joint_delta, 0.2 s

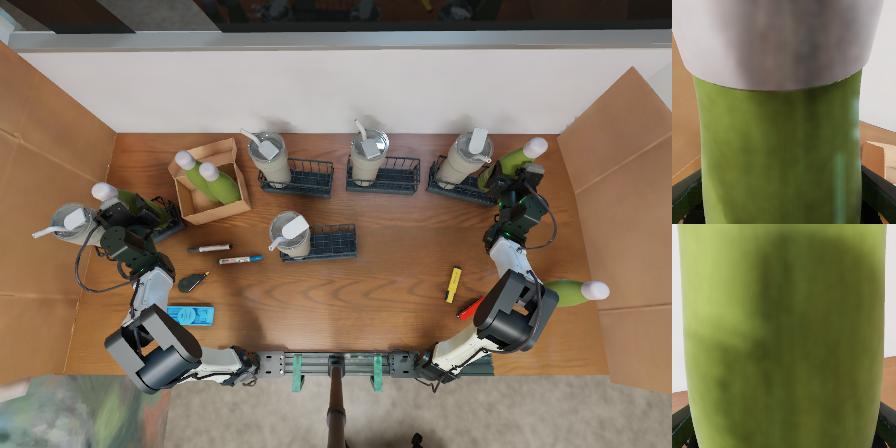R joints -28 117 69 41 -17 -1, 533 -487 200, 97 -20 -13, -21 -98 -1, 70. L joints 37 104 55 36 6 1, 424 561 210, 83 52 -20, 53 -85 0, 65. Camera 149 2 981, 27 0 -96, 0 -100 0

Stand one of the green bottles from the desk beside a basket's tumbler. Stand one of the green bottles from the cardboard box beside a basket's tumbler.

R499535501499499500460 L500512501489503505460
